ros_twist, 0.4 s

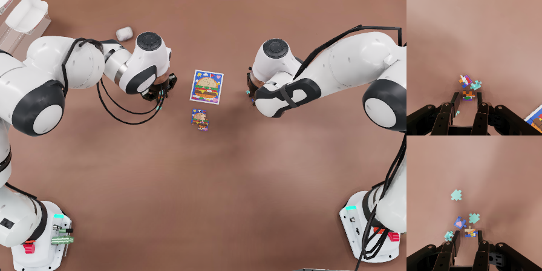R 417 -186 19, 5 2 -100, -94 -33 -5, 32. L 437 146 17, 0 1 -100, 52 -85 -1, 29. Camera -187 17 1302, 34 -1 -94, -3 -100 0

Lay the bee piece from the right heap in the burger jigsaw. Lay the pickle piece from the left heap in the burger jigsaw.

right_twist: {linear: {x: -0.001, y: 0.001, z: 0.001}, angular: {x: 0.00, y: 0.00, z: 0.00}}
right_gripper: {position: 0.032}
left_twist: {linear: {x: 0.000, y: -0.001, z: 0.000}, angular: {x: 0.00, y: 0.00, z: 0.00}}
left_gripper: {position: 0.029}
